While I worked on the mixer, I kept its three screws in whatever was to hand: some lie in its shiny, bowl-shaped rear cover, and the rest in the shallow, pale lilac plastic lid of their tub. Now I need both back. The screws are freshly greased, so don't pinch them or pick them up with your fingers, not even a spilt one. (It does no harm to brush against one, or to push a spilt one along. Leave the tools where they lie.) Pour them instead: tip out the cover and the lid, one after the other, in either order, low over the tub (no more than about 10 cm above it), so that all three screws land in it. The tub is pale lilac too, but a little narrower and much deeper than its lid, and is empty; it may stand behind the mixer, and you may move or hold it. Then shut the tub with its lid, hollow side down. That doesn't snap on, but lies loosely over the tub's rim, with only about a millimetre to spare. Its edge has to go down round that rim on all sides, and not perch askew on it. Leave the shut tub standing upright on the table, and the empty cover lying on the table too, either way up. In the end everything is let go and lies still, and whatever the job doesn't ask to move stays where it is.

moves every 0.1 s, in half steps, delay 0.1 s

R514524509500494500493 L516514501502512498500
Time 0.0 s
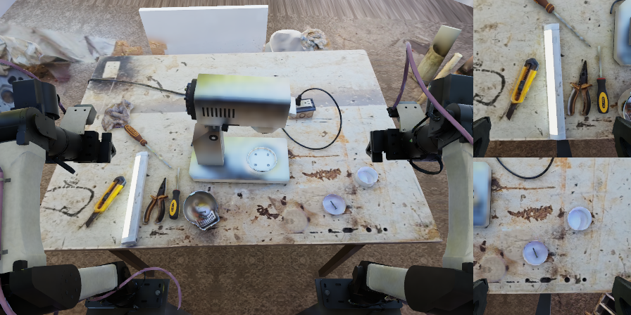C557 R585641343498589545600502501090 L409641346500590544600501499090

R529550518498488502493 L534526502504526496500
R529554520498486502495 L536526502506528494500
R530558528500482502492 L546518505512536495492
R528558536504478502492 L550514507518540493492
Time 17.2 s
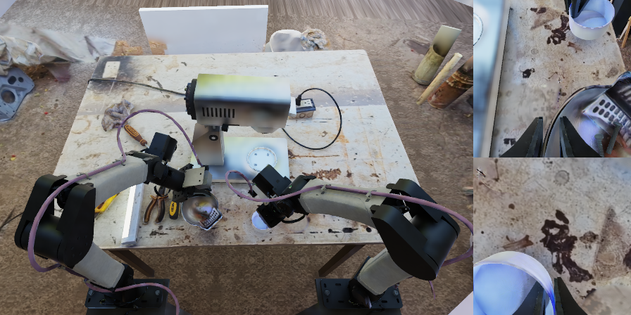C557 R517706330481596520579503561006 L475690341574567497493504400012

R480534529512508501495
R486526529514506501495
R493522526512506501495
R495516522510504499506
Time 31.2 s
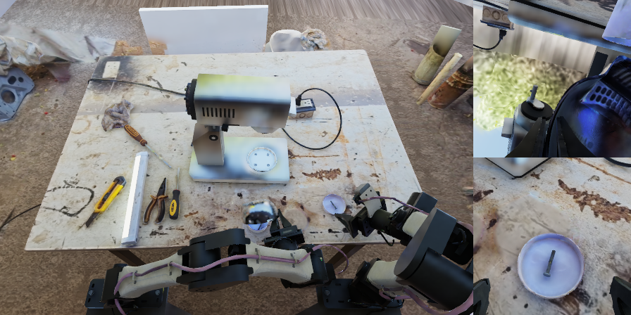C557 R577702335448558563577500564087 L523690327487513598404524484008

L500496500
hold
hold
hold
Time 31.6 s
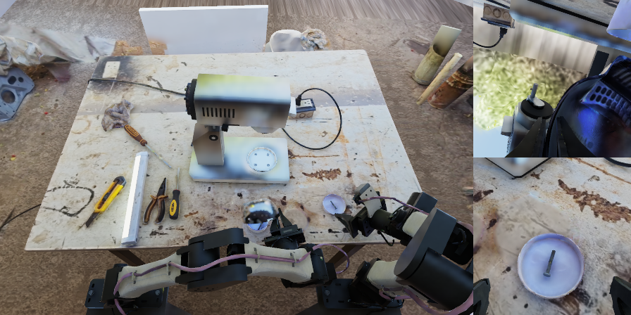C557 R577702335448558563577500564087 L523689327487513598405525484008

L492486502488492495493
L486468503480484491493
L465456510473482486493
L447446519473480484493
L422458530473482484493
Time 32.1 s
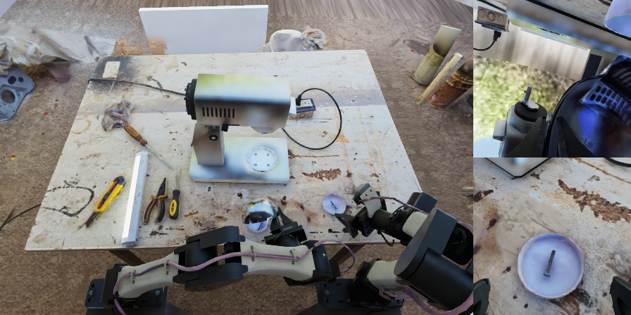C557 R577702335448558563577500564087 L522685327483522596407528477008

L416480535473484482493
L439506525477490487493
L453518521477490481493
L461522520478488473493
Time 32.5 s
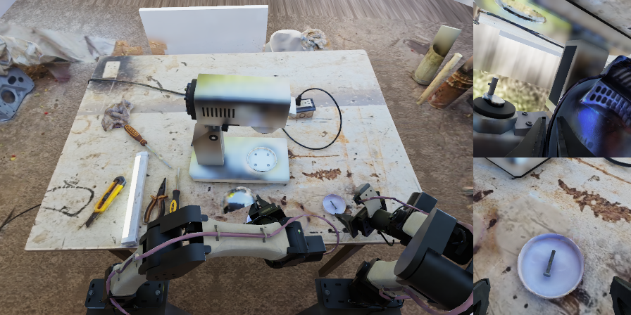C557 R577702335448558563577500564087 L507678332477534591411531466008

L459524516474482468493
L465518516474476462493
L481518511474472458493
L486524503472470458493
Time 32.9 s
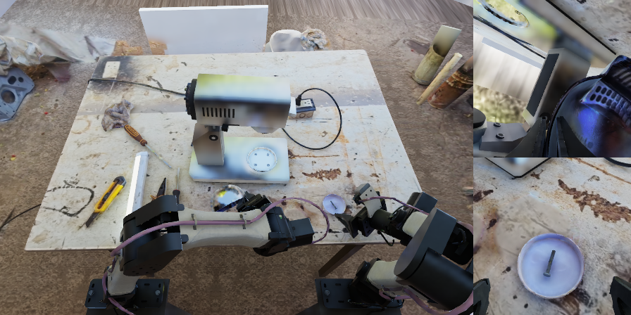C557 R577702335448558563577500564087 L500678335475547585420538455008

L486528499470468458493
L488524499470466456493
L488518497472464456493
L488516497473464454493
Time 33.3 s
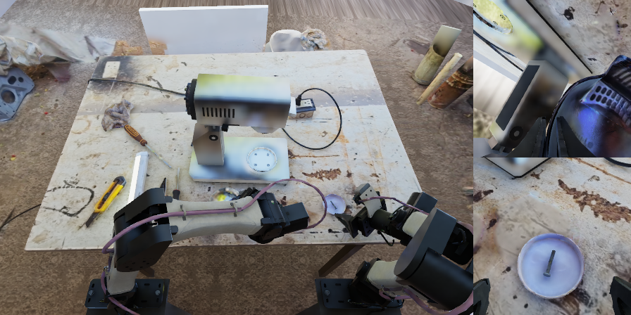C557 R577702335448558563577500564087 L497681336473562574435544438008

L490514495471464454493
L492514498471464454493
L492518496471464454493
L494522494470464456493
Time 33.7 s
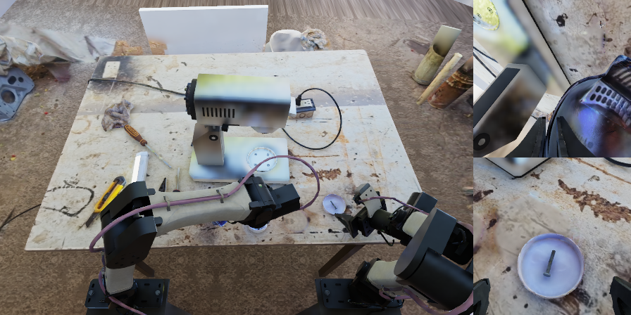C557 R577702335448558563577500564087 L493681337474575561455547424008

L494526492469464454493
L498526494469464454493
R491516510 L500524494469464452493
R483530521 L506522494469464450493
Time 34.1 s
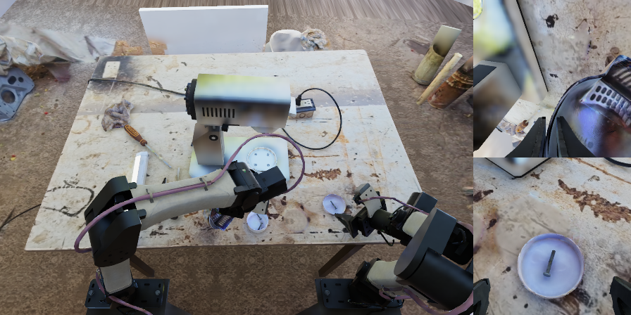C557 R577702335448558563577500564087 L488682337479586547477542412008

R476540527 L510520495469464450493
R476542527 L512520495469464448493
R488532531 L514518495471464448493
R494526532504506496500 L516518495471466448493
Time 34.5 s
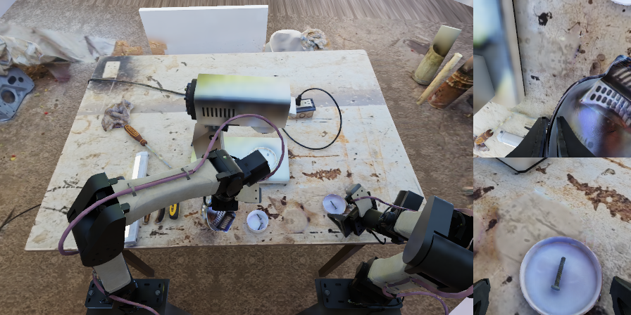C557 R572708337445558560576503565087 L484684337488594532500532405008

R496522528504506496500 L520516495471466446493
R497520524504504496500 L522514497469466446493
R497516520504504496500 L520514501471466444493
R497514516 L518514505473466442493
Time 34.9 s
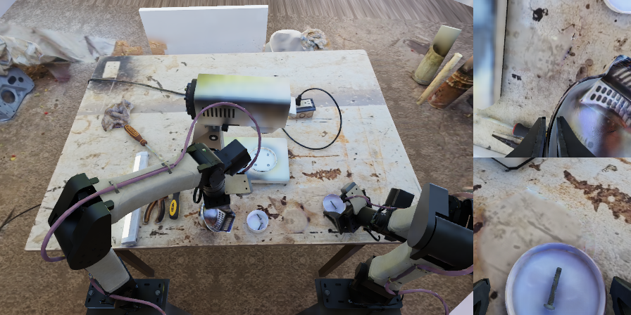C557 R571712340446558561576503565087 L480686337500598520521519404008

R497508510 L505520512479466441493
R498506504 L497522520483466439493
R498504500500502498493 L488526529493470442493
R496504498500500498493 L492524536499476444493
